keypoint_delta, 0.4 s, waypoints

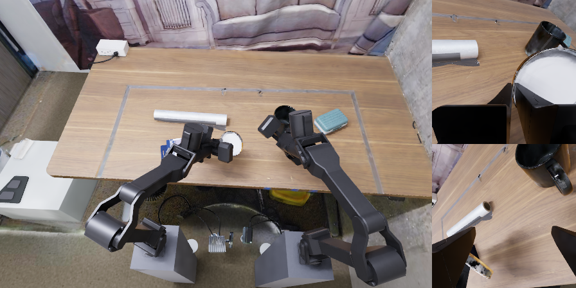R 185 727 458, -26 69 68, 72 60 -34, 86. L 5 782 474, 57 52 63, 82 -33 -47, 2. Camera 903, -1 86 51, 100 1 0

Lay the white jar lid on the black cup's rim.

R495486502493497493461508480 L516510506518454509528451509
